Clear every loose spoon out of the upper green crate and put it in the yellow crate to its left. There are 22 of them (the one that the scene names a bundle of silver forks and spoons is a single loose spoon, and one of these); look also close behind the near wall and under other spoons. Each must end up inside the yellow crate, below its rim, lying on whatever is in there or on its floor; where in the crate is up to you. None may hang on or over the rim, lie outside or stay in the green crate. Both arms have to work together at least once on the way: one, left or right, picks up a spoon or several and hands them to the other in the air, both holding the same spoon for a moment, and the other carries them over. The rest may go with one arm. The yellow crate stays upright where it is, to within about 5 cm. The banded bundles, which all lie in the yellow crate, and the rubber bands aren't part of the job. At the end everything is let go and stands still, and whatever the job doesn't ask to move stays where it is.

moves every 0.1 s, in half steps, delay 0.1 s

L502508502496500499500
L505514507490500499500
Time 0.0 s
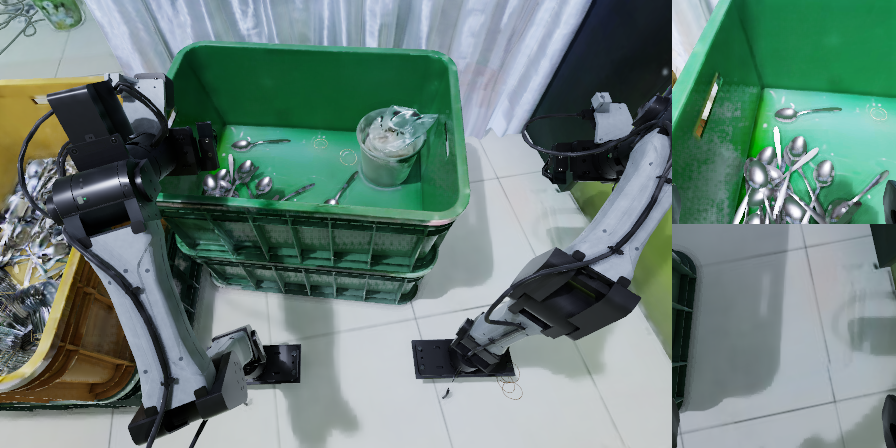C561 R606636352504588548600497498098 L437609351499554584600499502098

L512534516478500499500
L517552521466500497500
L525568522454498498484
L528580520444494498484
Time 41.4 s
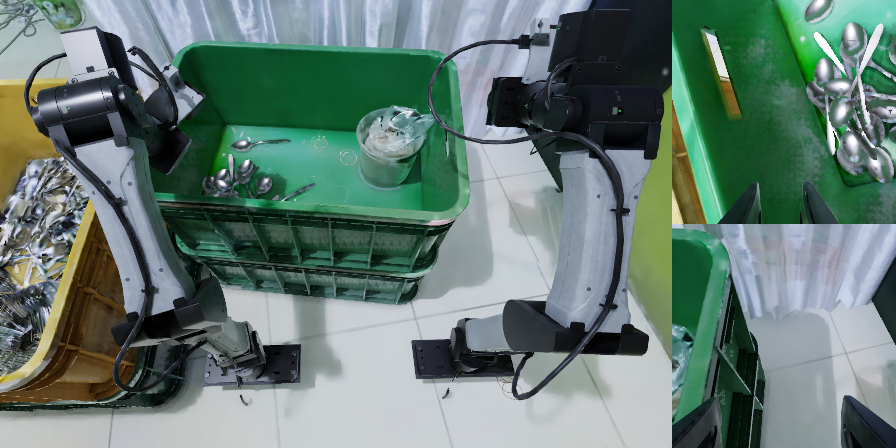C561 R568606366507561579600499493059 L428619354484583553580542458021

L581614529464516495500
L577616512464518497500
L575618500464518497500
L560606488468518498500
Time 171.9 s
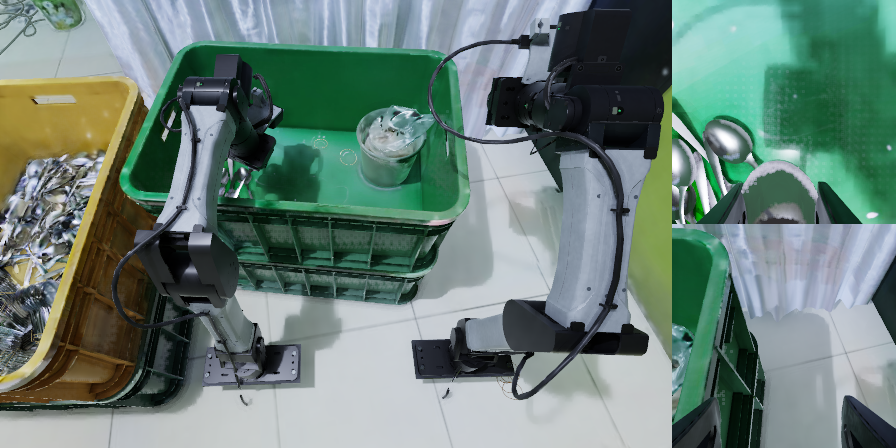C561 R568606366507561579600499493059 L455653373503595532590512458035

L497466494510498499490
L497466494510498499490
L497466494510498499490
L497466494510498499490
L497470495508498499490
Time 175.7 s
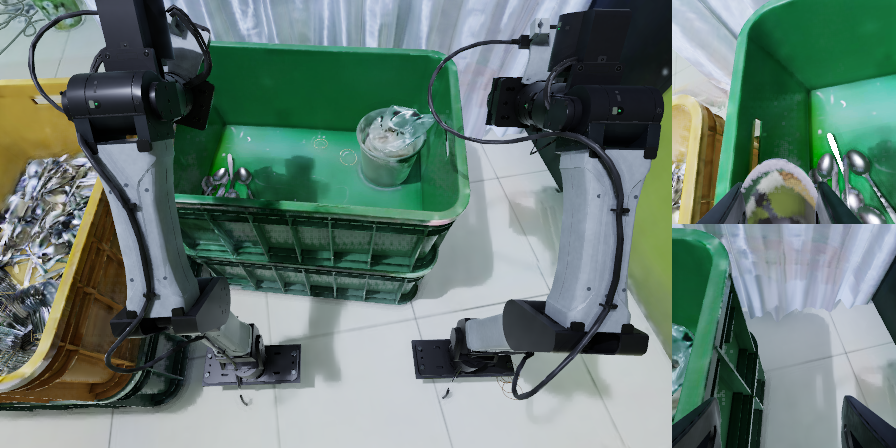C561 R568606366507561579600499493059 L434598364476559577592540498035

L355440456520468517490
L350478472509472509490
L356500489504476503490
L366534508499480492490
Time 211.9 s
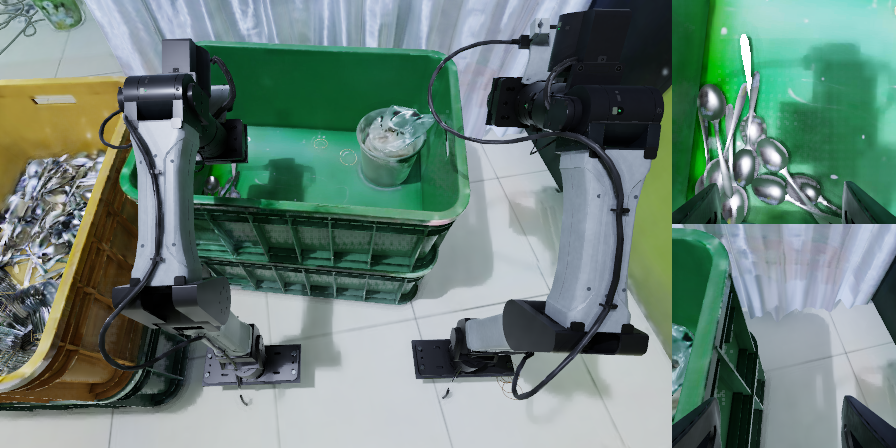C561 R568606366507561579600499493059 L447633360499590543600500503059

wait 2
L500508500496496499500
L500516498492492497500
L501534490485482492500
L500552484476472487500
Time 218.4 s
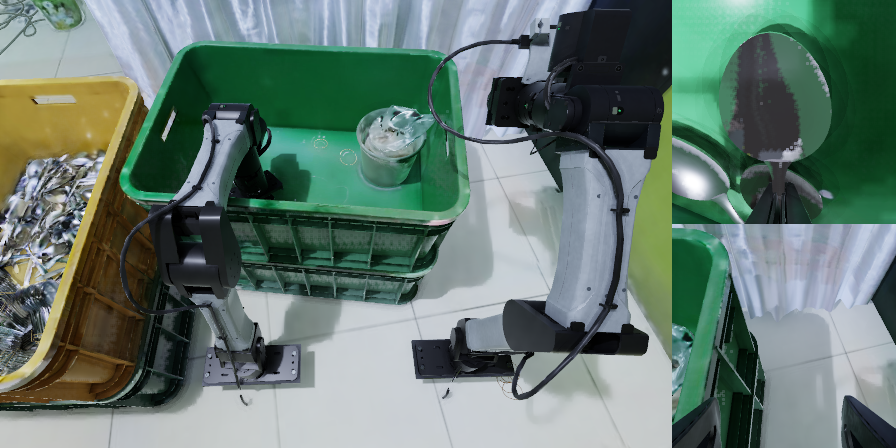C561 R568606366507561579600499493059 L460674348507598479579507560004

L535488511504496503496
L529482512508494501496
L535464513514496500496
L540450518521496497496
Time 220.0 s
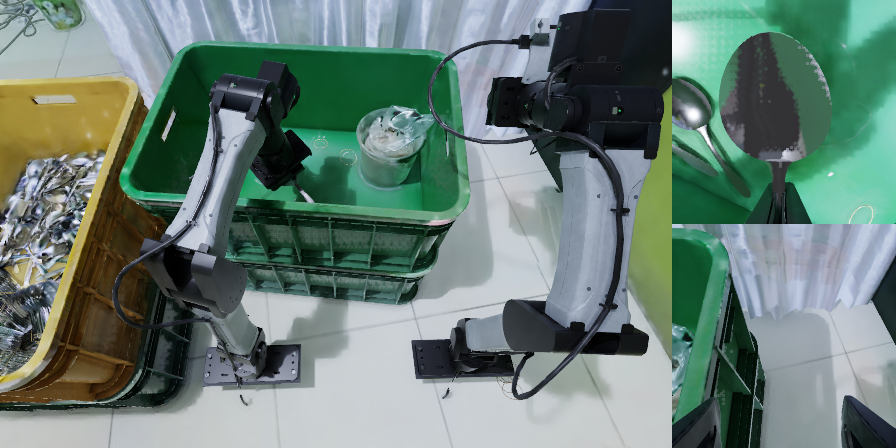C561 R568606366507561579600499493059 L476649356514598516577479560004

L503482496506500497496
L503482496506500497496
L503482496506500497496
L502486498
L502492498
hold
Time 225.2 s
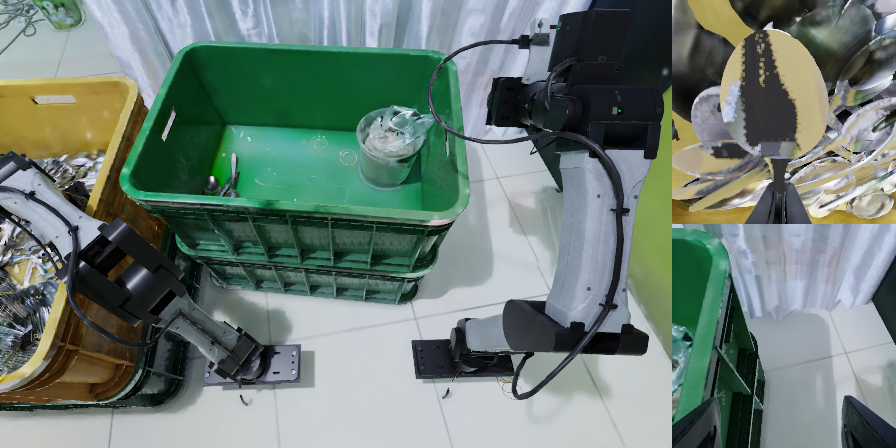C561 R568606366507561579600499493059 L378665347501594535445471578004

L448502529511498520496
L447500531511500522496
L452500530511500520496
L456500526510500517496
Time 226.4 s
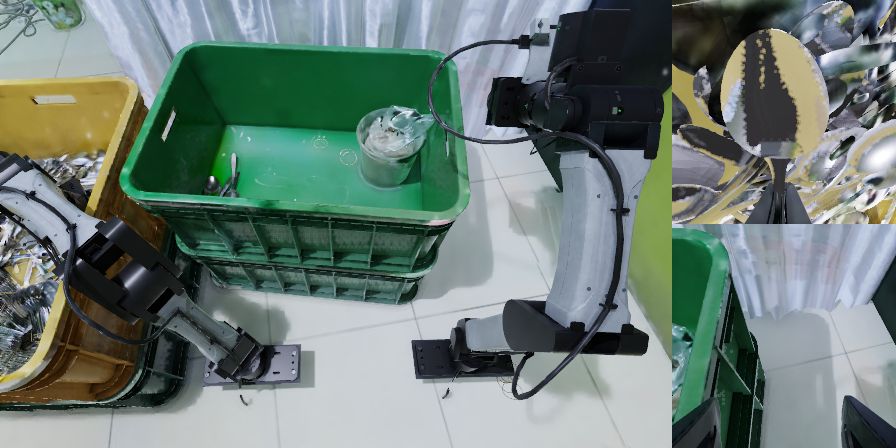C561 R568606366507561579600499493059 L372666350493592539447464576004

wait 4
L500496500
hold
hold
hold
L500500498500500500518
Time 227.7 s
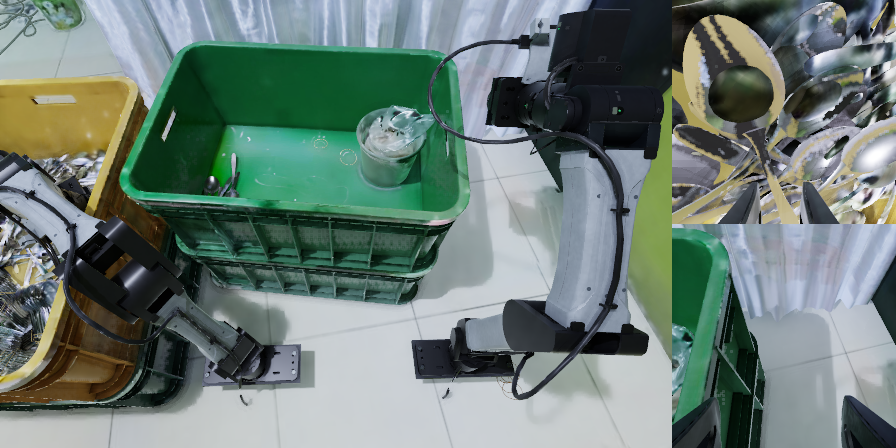C561 R568606366507561579600499493059 L372665351492592539447463576021

hold
L500486500502502502500
L500472500503504505500
L500438500509508509500
L500410500514512516500
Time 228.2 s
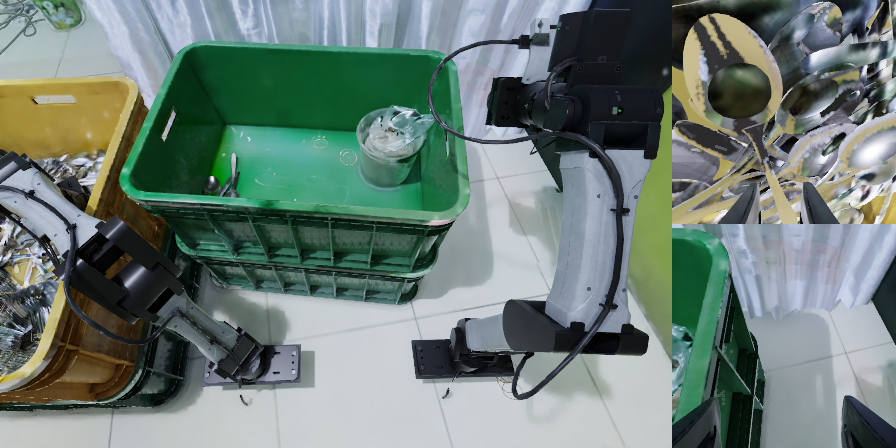C561 R568606366507561579600499493059 L372664351492591540447462576021

L506378503519516521500
L512354502523520525500
L522336499527524528500
L534332499528526530500
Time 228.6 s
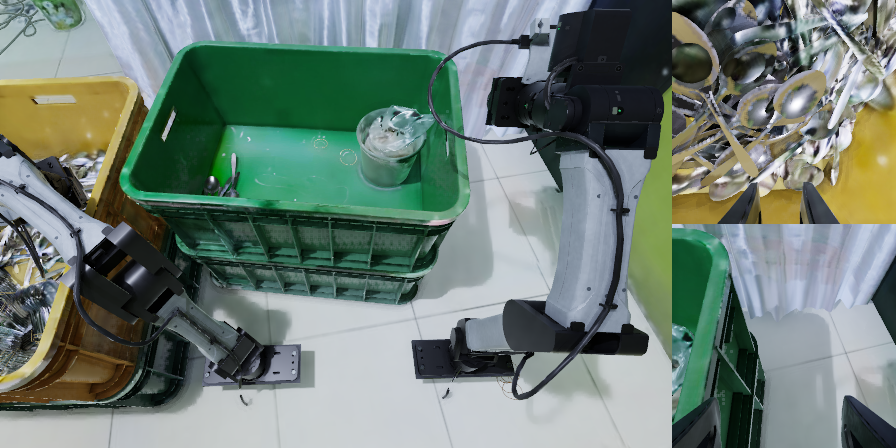C561 R568606366507561579600499493059 L371646353484586548458450575021

L565350499525528526500
L587368500521530523500
L621392504514532516500
L644404509512534516500
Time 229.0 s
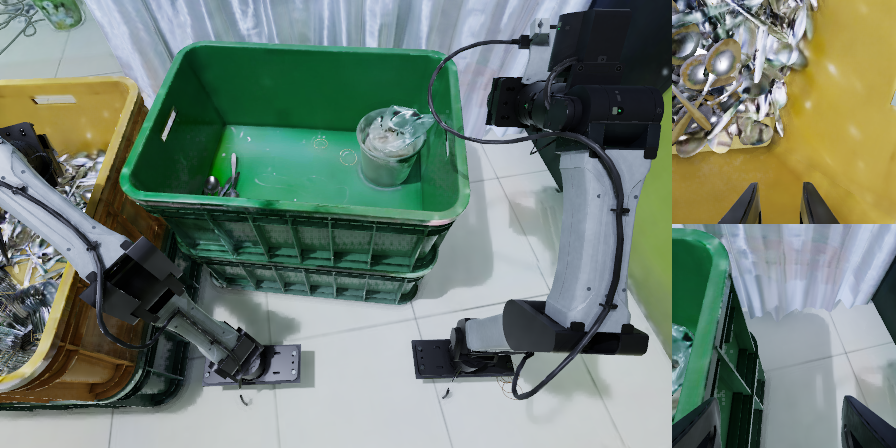C561 R568606366507561579600499493059 L377622353477576561474435572021

L664430510507534511500
L667450506503534508500
L661480504495532503500
L651506506490528499500
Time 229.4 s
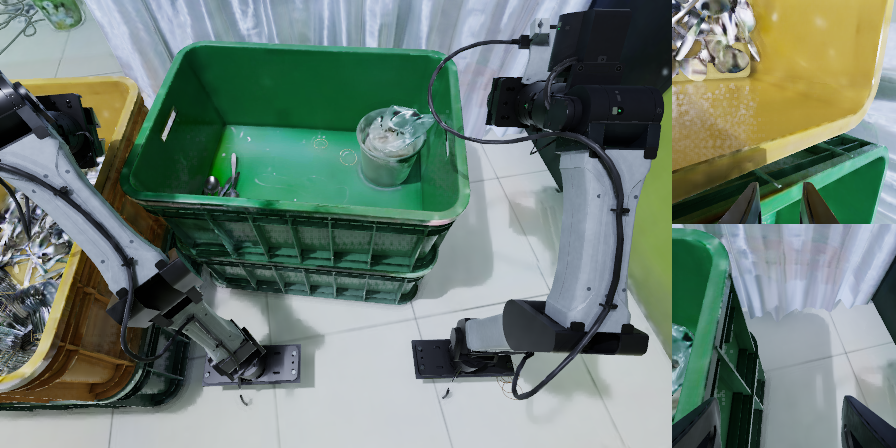C561 R568606366507561579600499493059 L404610357487572568494431572021

L640536507480528495500
L634550508476526495500
L626562505474526497500
L623570502472526496500
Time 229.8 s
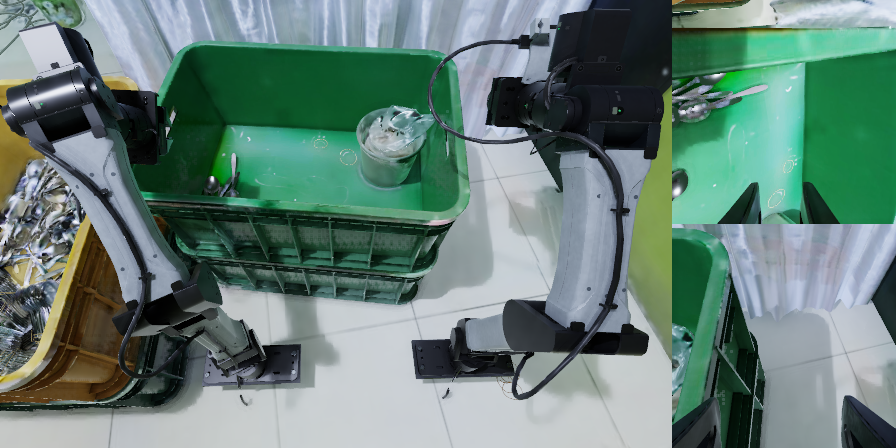C561 R568606366507561579600499493059 L430616359503579561508439578021

L615576497470526496500
L611578499468526496500
L606588492464528495500
L605596488462530495500
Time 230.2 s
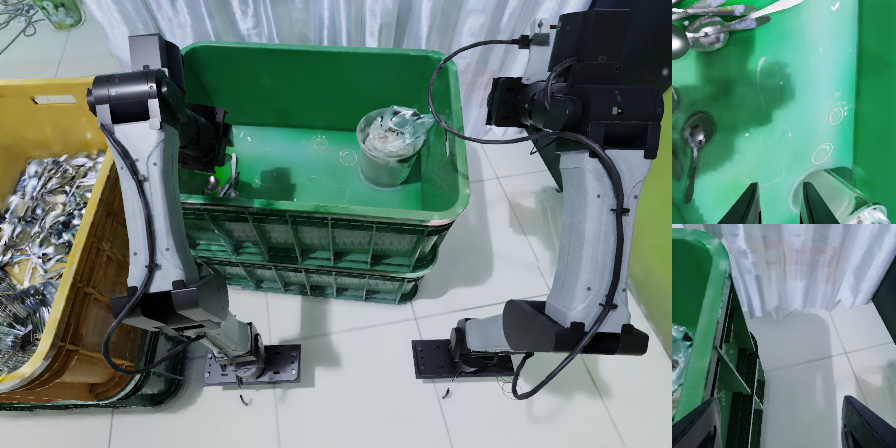C561 R568606366507561579600499493059 L452629358517588544523454586021

L593610472456530494500
L586612461454532494500
L569598455459530492500
L559586453465530491500
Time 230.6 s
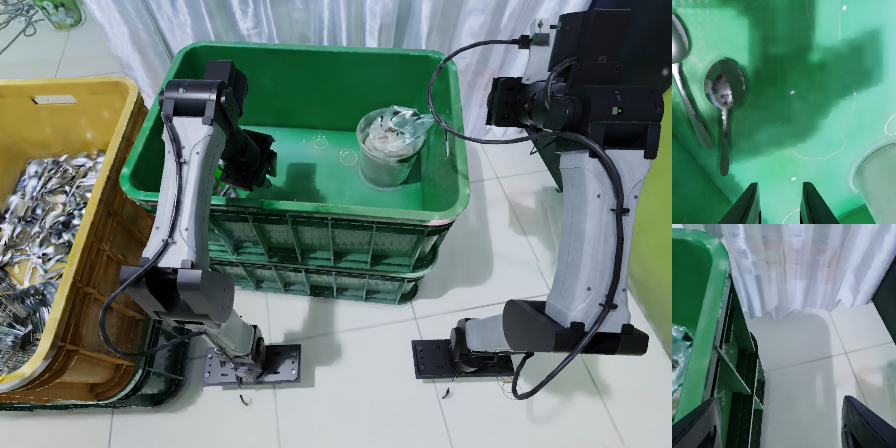C561 R568606366507561579600499493059 L467646353523596517538475589021

L540572461471526490500
L529562468475526491500
L519546478483520492500
L516536484487518494500
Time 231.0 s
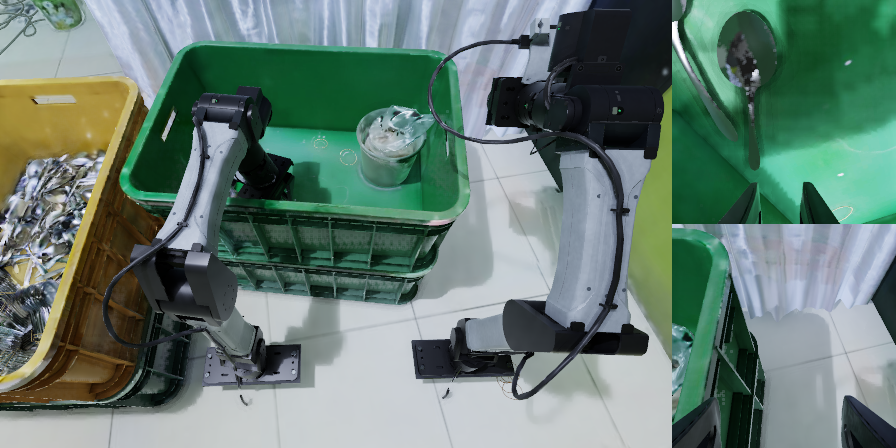C561 R568606366507561579600499493059 L473657347527596498548488587021

L512522487493512495500
L509512491495508495500
L507508493497506495500
L507506493497504495500
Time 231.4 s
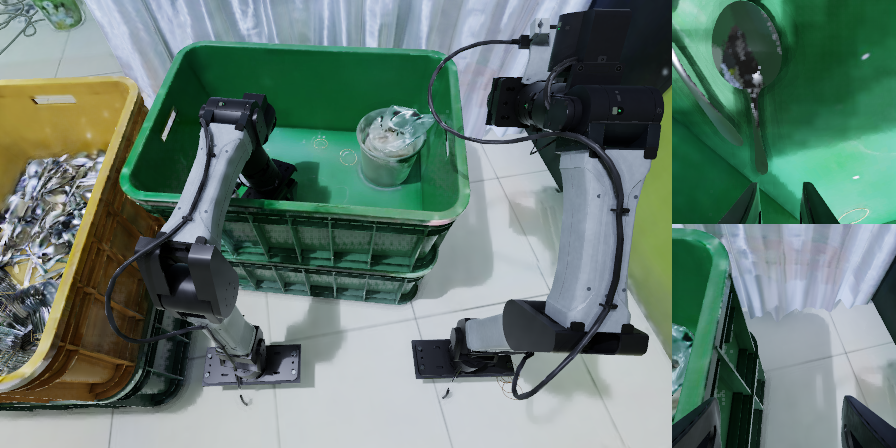C561 R568606366507561579600499493059 L474660346528596494552490585021

L507508493496504497500
L505508493
L505506495
L503504496
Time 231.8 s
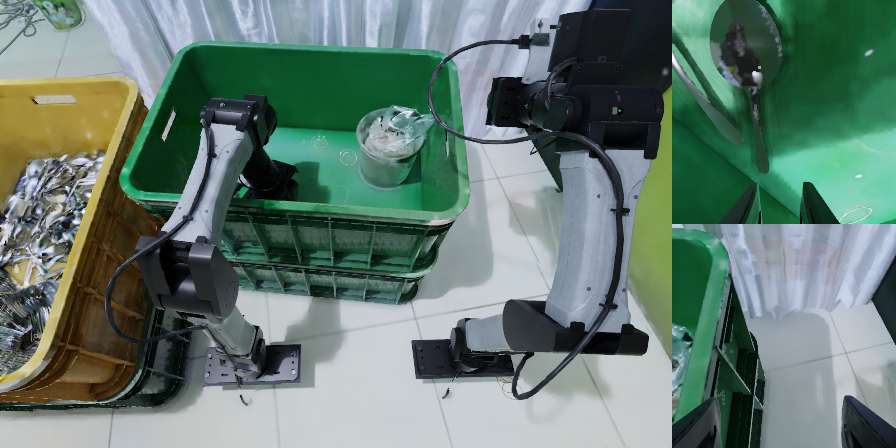C561 R568606366507561579600499493059 L474660345529596493552490585021

hold
hold
hold
hold
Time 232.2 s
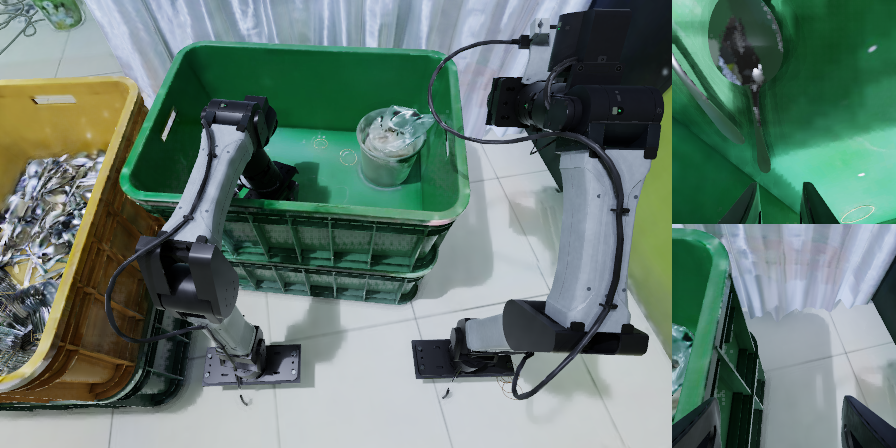C561 R568606366507561579600499493059 L475661345529595492553490584021

hold
L501518496492500501500
L501534492481500504500
L502552486473500504500
L504560482469500506500
L503552480473498506500
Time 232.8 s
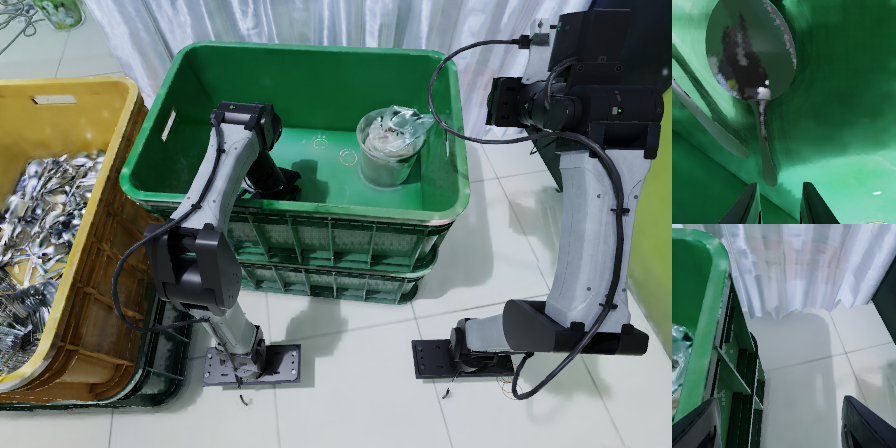C561 R568606366507561579600499493059 L475667344528594483554500584021

L502540486477498505500
L501530490483496506500
L501526490483496506500
L501522490485496504500
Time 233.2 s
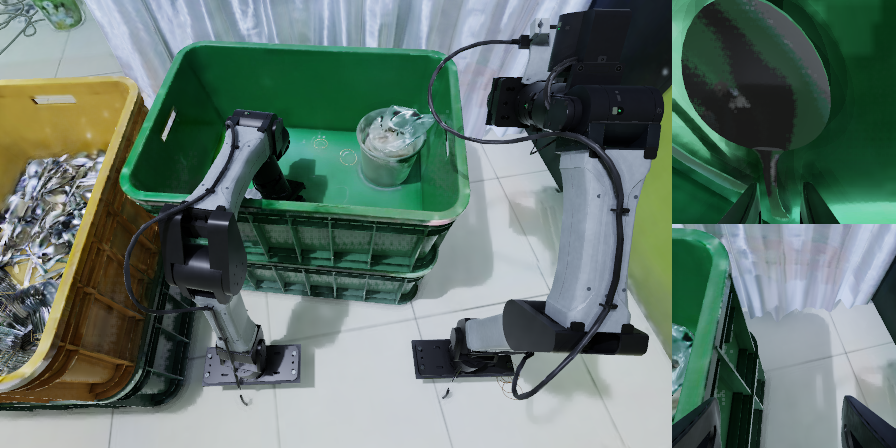C561 R568606366507561579600499493059 L476674342526592471555511583021

L499520492485496504500
L499520492485496504500
L499520492487496504500
L499522494487496506478
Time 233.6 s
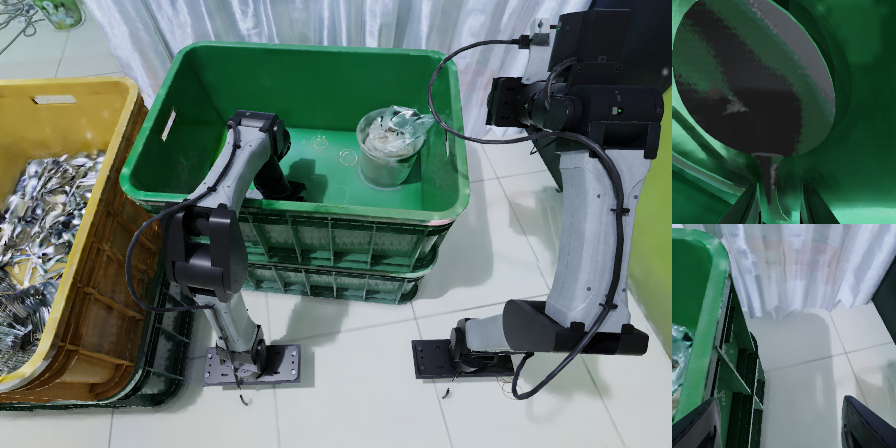C561 R568606366507561579600499493059 L476674342526592470554512583021

L499524494487496506478
L495520491487496506493
L495518491489498507495
L493504493495498505495
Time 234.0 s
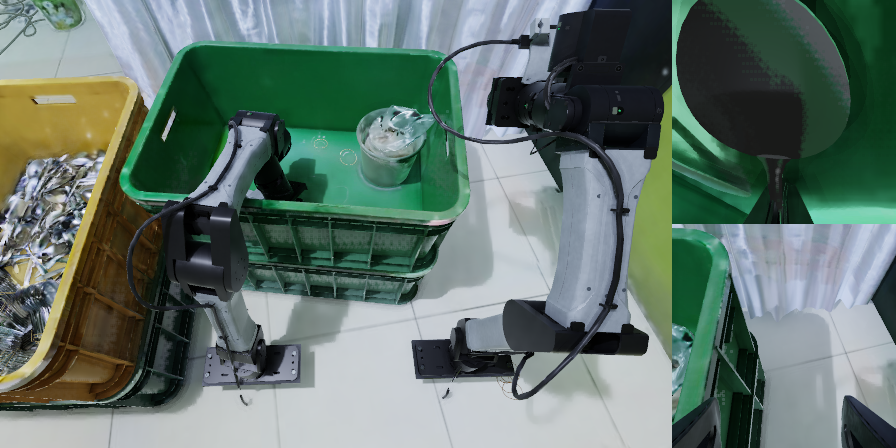C561 R568606366507561579600499493059 L477675342527591470554512583006

L493492495503498505495
L492472503512498502495
L490454511522498501495
L491422525537498497495
L491394539551498495495
L492380543555498493495
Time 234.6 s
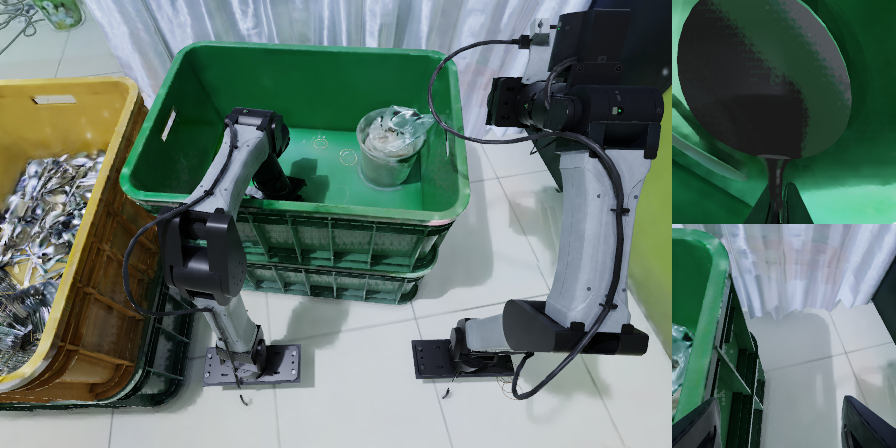C561 R568606366507561579600499493059 L477670344529593478554503584006

L491382539553496495495
L488400527543496498495
L486418514534496499495
L485440504524496499495
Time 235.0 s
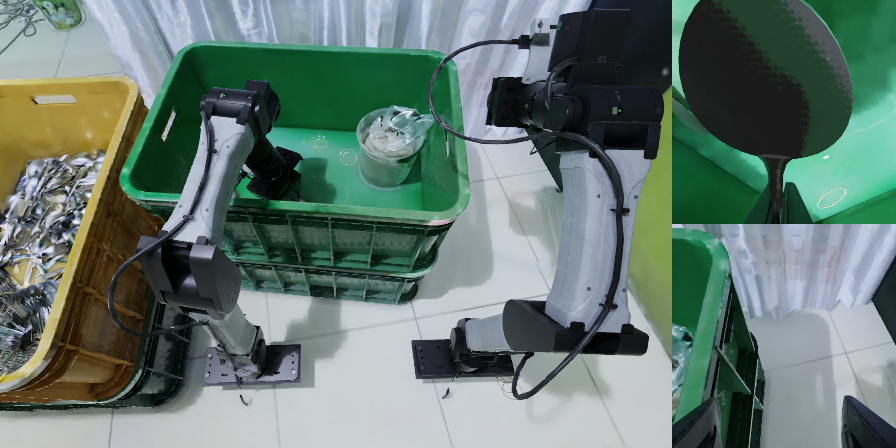C561 R568606366507561579600499493059 L478654350533594502554480582006

L484456500518496500495
L484468498514496502495
L486474500510496501495
L486476500510496503495
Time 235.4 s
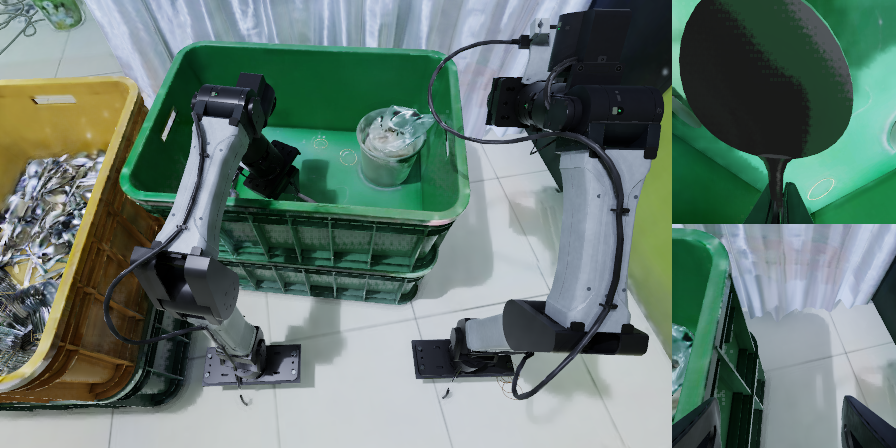C561 R568606366507561579600499493059 L478650351534594507554475581006

L486476500510496503495
L486476500510496503495
L488478498508496501495
L490486497
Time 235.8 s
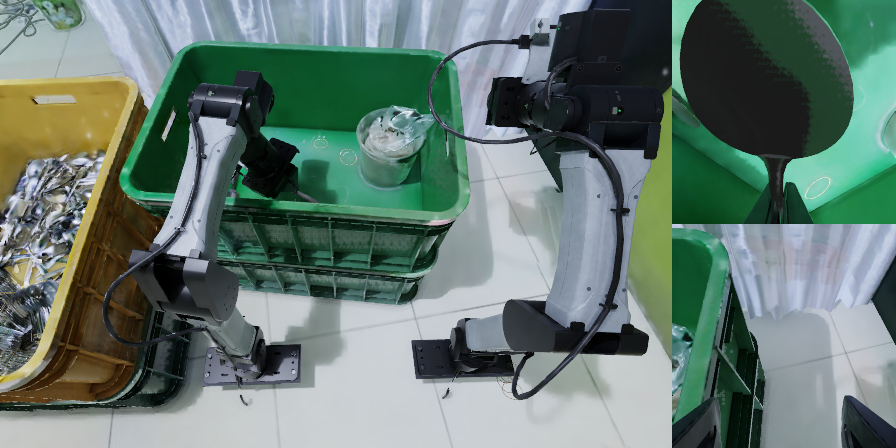C561 R568606366507561579600499493059 L477648351534594510553472580006

L496494497
L498502498
hold
L500504498
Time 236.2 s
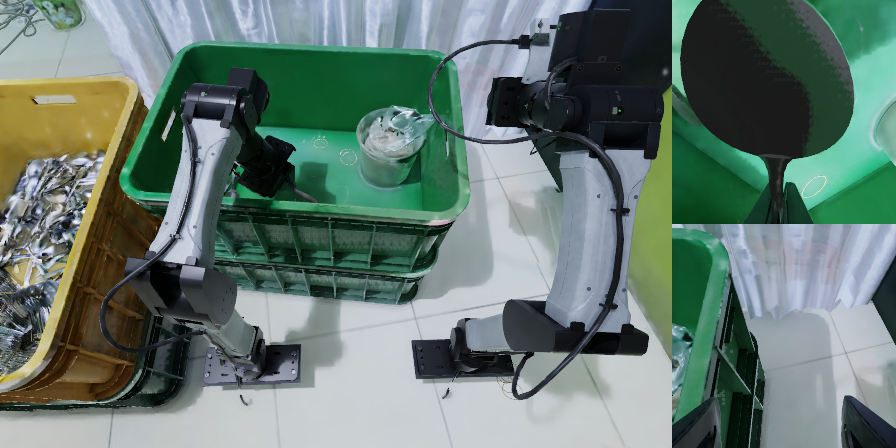C561 R568606366507561579600499493059 L476647351533593513552471580006

L500504498
L500504498
L500504498
L500504498
L500504498
L500504498
L500504498
L500504498
L500504498
L500504498
L500504498
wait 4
L494492503502496500495
L487482508506492501495
L467458520514480500495
L450434530524472501495
L419410535534460501495
L395398532538454501495
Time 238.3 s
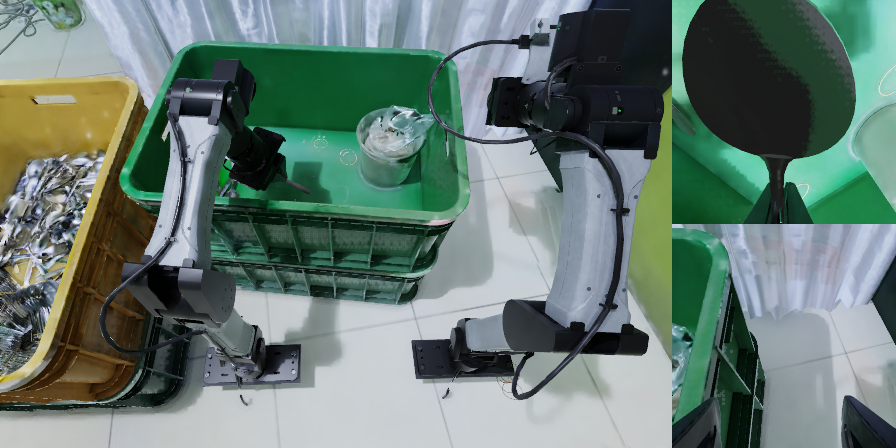C561 R568606366507561579600499493059 L471641355532592522544465583005

L376394522542450502495
L369388511544452504495
L369392500544454506495
L367392498544456506495
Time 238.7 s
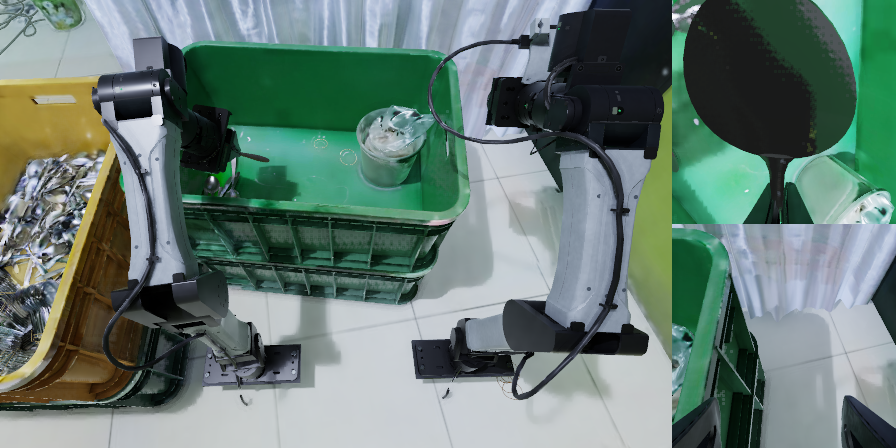C561 R568606366507561579600499493059 L449627360521586546521450584005

L365404498542458506495
L363412500542460506495
L360426505538466505495
L354434517537468507495
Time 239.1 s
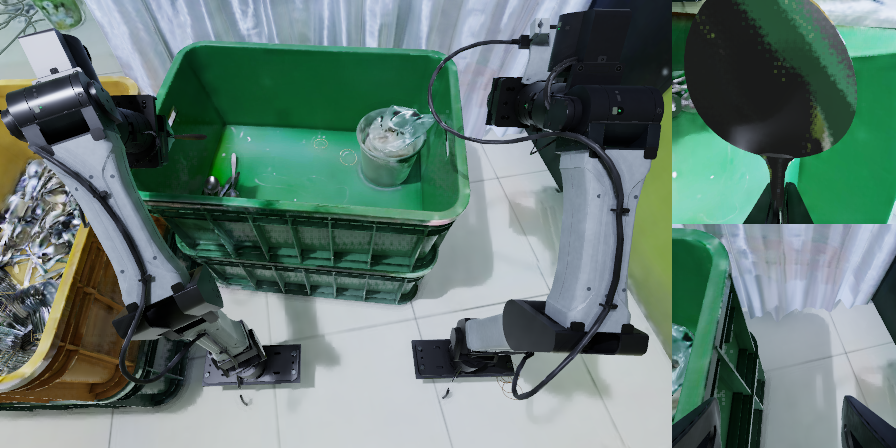C561 R568606366507561579600499493059 L425615357502577563497437577005

L345442523537470509495
L343446525539472511495
L340462531535476513495
L338476535530478514495
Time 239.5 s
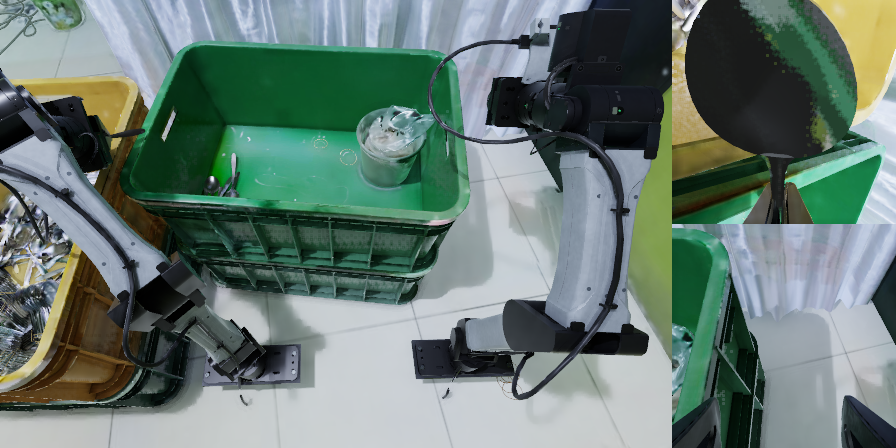C561 R568606366507561579600499493059 L400613356488573568478432570005

L361518542515484510495
L381554544503488505495
L419588544494494501495
L436612540484496500495
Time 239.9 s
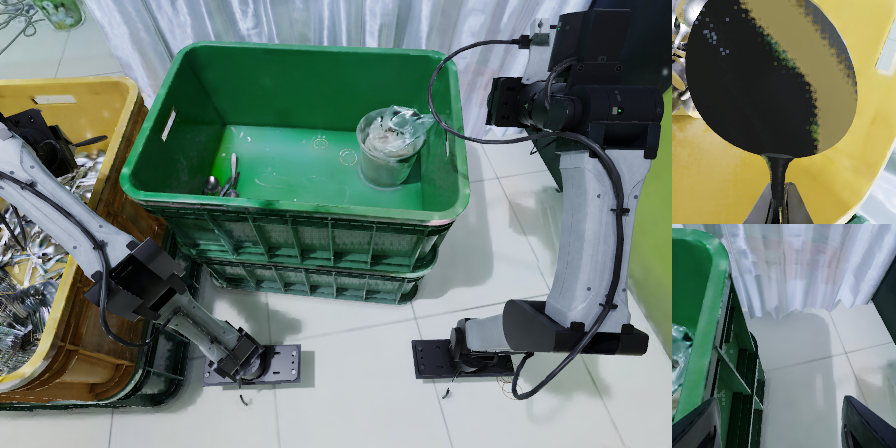C561 R568606366507561579600499493059 L381623358485575565467435568005

L453624536480498501495
L460620539481500506495
L468614540483504506495
L471606538485504506495
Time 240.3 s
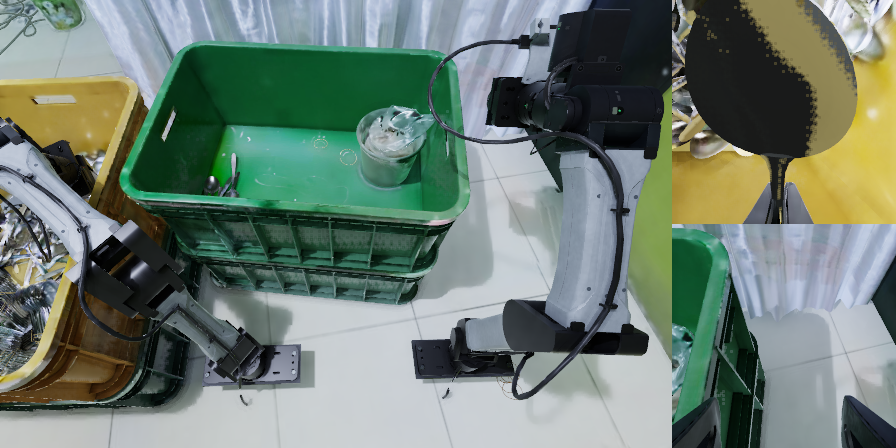C561 R568606366507561579600499493059 L379650359495588547459455579005

L467586536491504509495
L470572530493502509495
L472548530498502512495
L474532529500504512495
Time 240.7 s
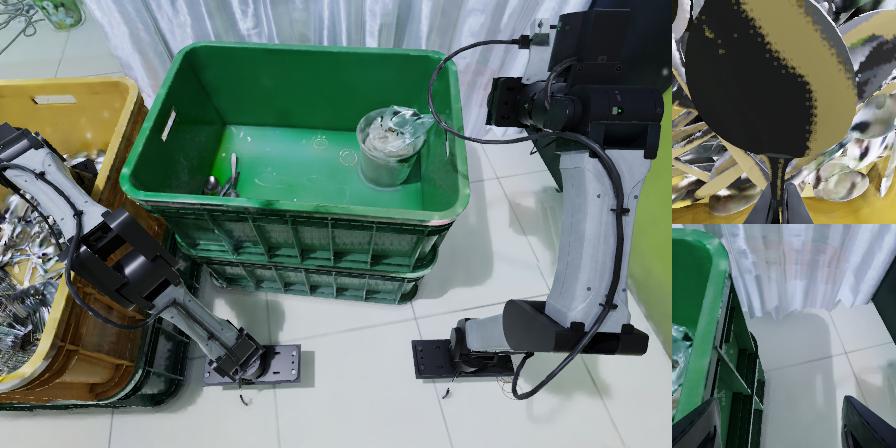C561 R568606366507561579600499493059 L378664360500592538457465584005

L476514529506504513495
L478502527508502513495
L478498525508502513495
L478496525508502513495
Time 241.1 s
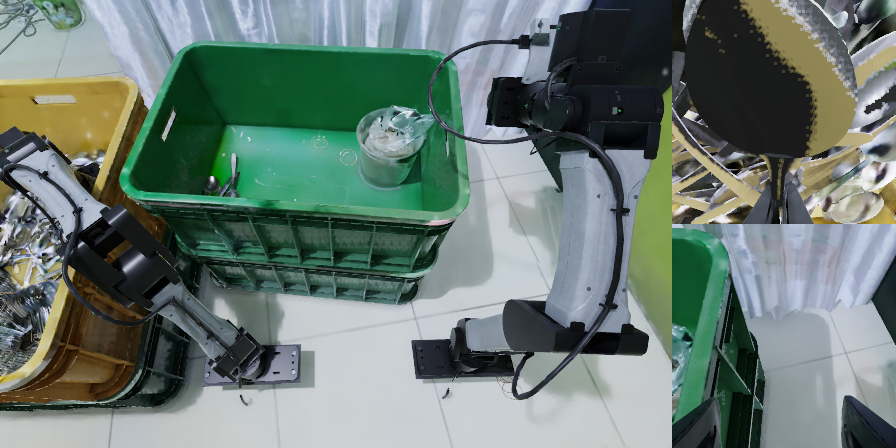C561 R568606366507561579600499493059 L378668360500593536457467584005

L479496523508502513495
L479496523508502513495
L481496522508502513495
L483496518507502511495
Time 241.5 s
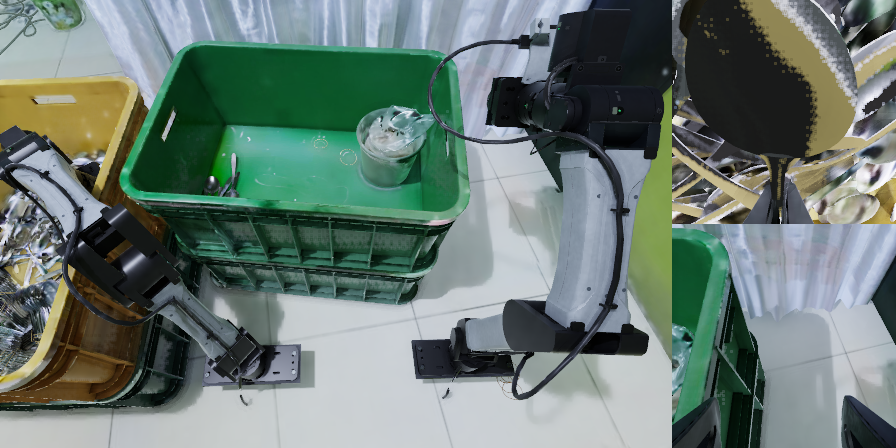C561 R568606366507561579600499493059 L377668362498593538459465584005

L488494513505502507495
L493494505
L498494502
L500496500
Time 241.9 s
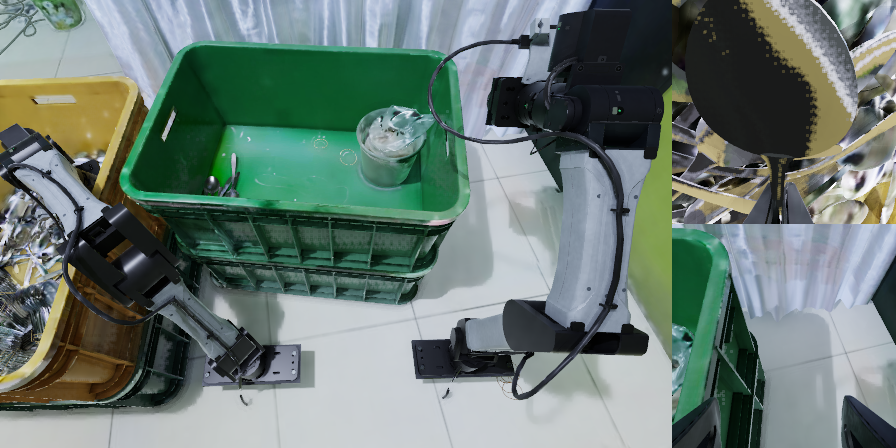C561 R569606366507561579600499493059 L375668363495592539460462584005

hold
hold
hold
L502496500
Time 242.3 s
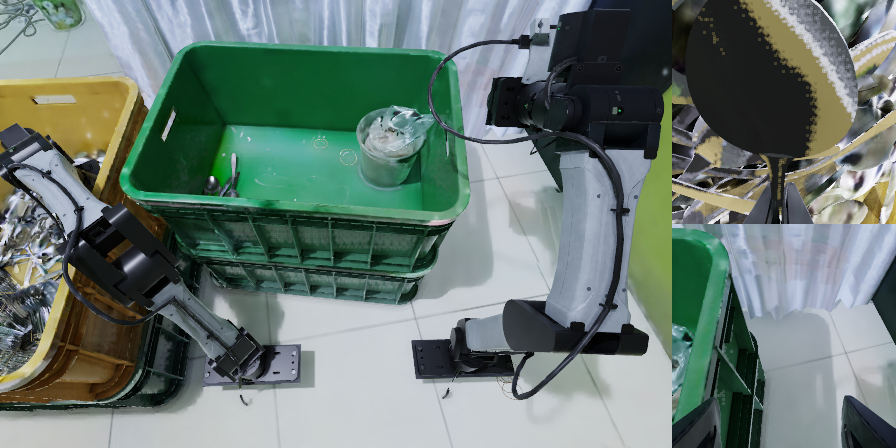C561 R568606366507561579600499493059 L375668363495592539461462584005

L502496500
hold
hold
hold
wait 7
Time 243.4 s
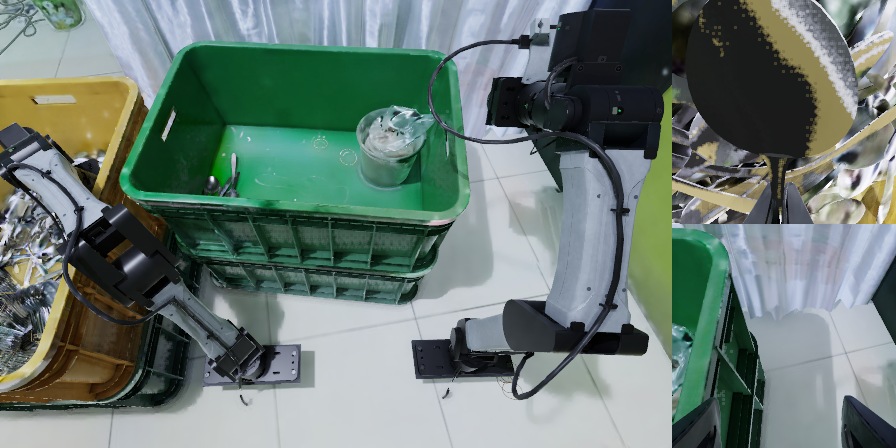C561 R568606366507561579600499493059 L375667364495592540461462584005

L500500500500500500517
L500500500500500500517
L500500500500500500513
hold
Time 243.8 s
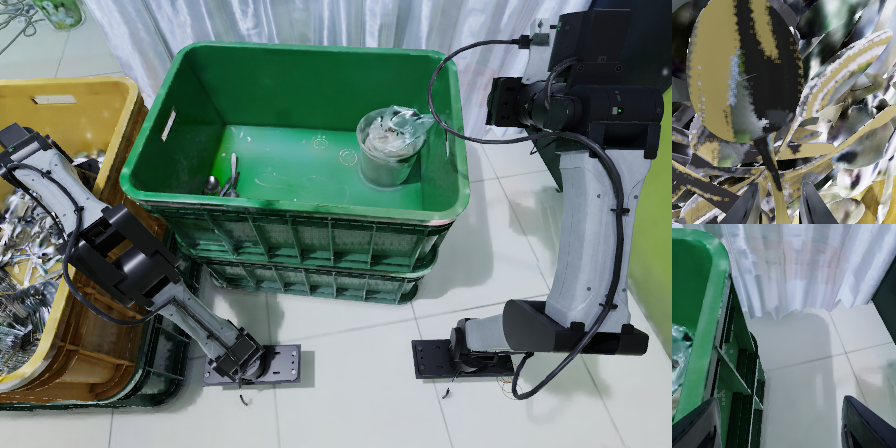C561 R568606366507561579600499493059 L375667364495592540461461584021

hold
hold
L500486500502500502500
L500472500503502505500
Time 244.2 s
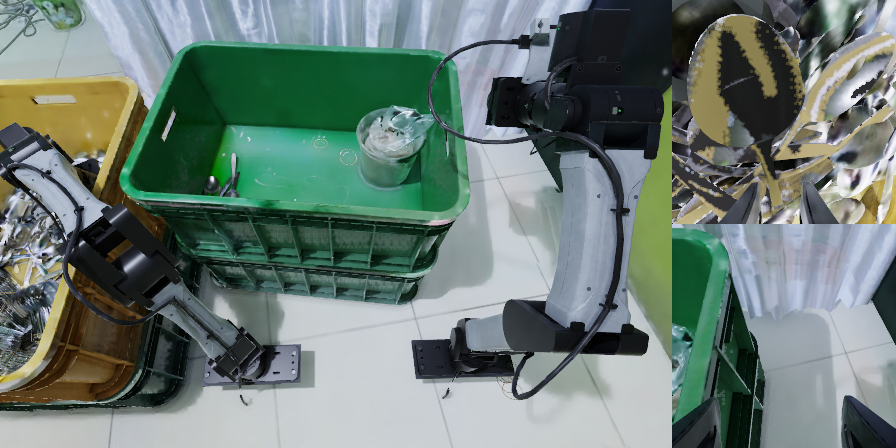C561 R568606366507561579600499493059 L375667364495592540461461584021

L498438500509504511500
L500412500512506516500
L501376492517508523500
L502350482521510527500
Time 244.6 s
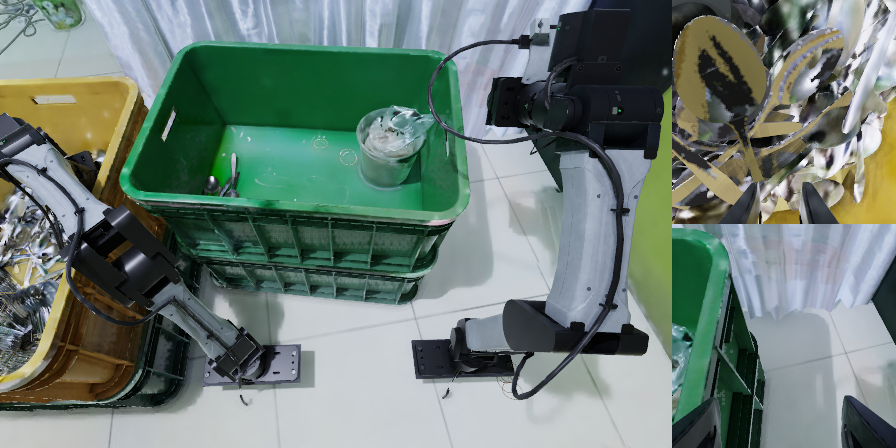C561 R568606366507561579600499493059 L374657365490589544466455583021

L510334469522512531500
L514332459524512532500
L541348453520514529500
L562360456517514526500
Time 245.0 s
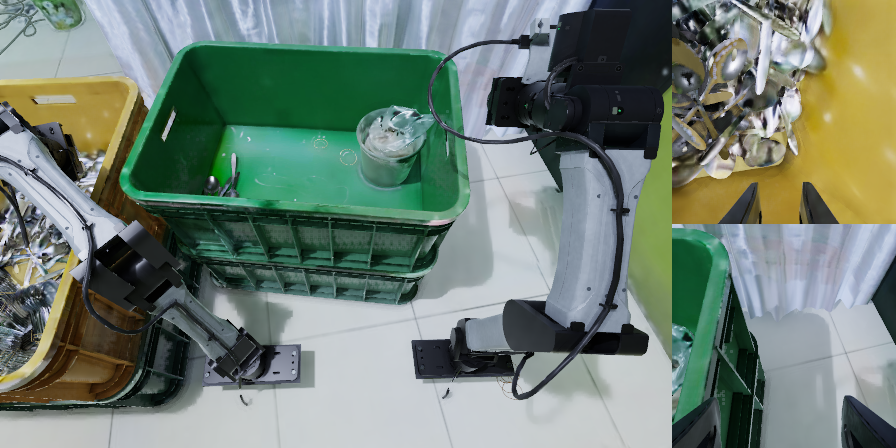C561 R568606366507561579600499493059 L374633362478581555478441578021

L602388463511518520500
L627406473508518517500
L651440484499522510500
L657460489495520507500
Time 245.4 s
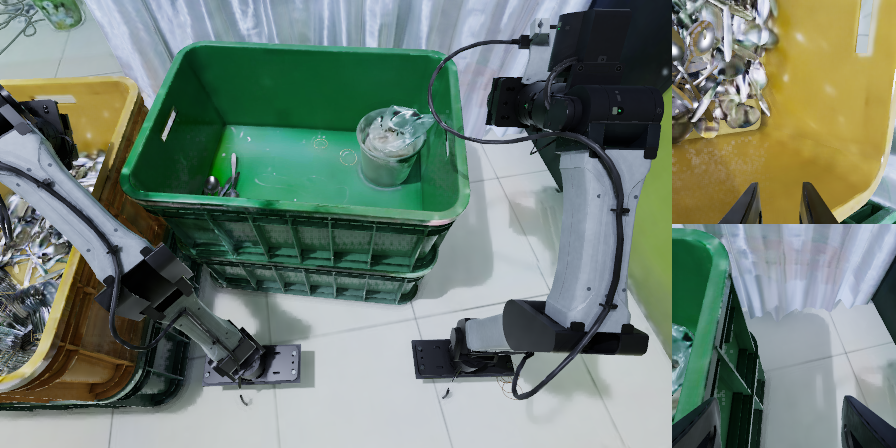C561 R568606366507561579600499493059 L389614357474573563493433574021

L648494492488516502500
L640518493482512500500
L630550497474510497500
L619570502470510496500
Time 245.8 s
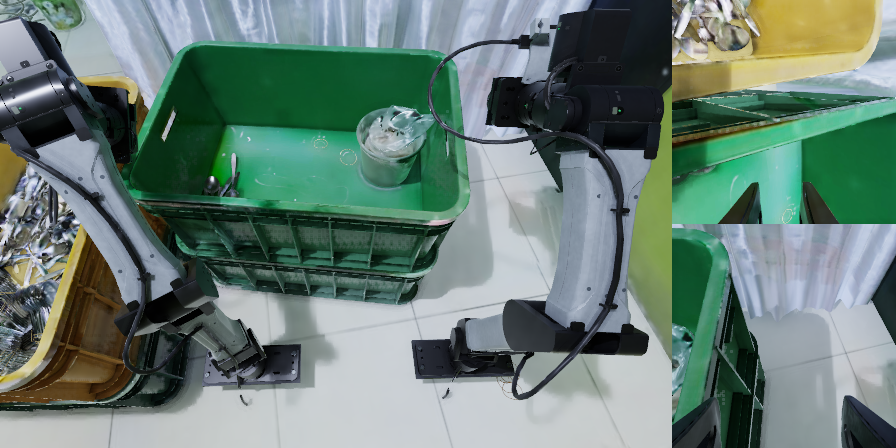C561 R568606366507561579600499493059 L417611357483575563509437577021

L606592504464508495500
L600600505462508497500
L593608500460506497500
L587612496458506496500
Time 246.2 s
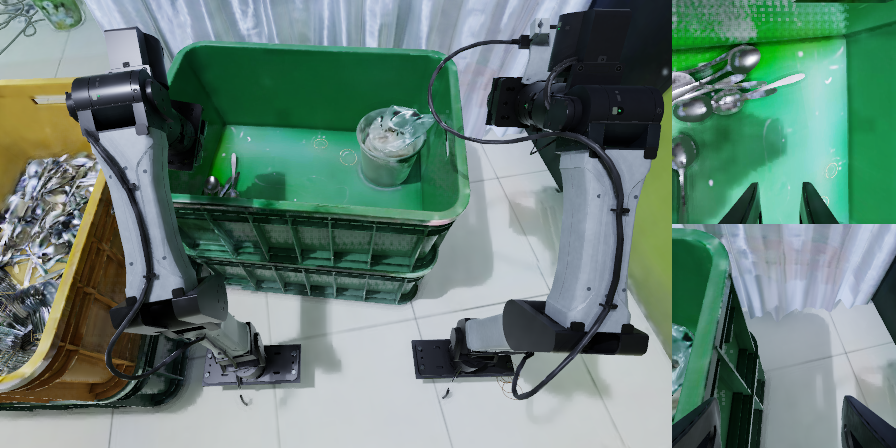C561 R568606366507561579600499493059 L439625358493587548518454587021

L577616480456506496500
L573616468454506496500
L558612457456506496500
L549602452460504497500
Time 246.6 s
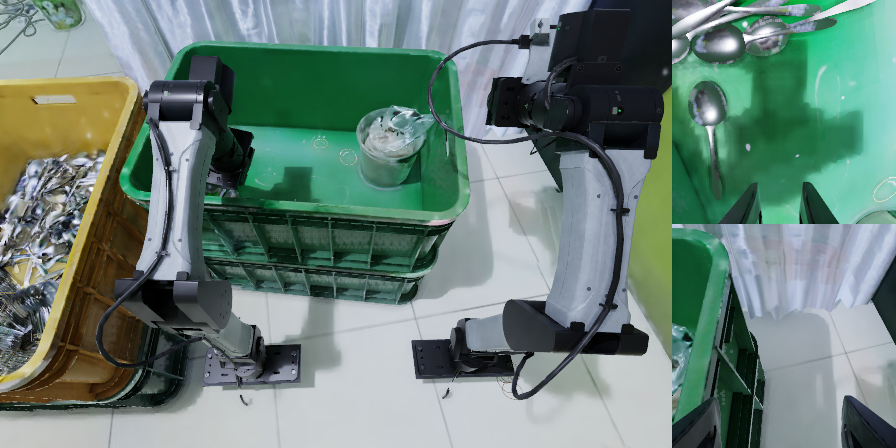C561 R568606366507561579600499493059 L454643354499597525526476594021

L534586456466502495500
L525572463473502494500
L516552474481500493500
L511542481485500494500
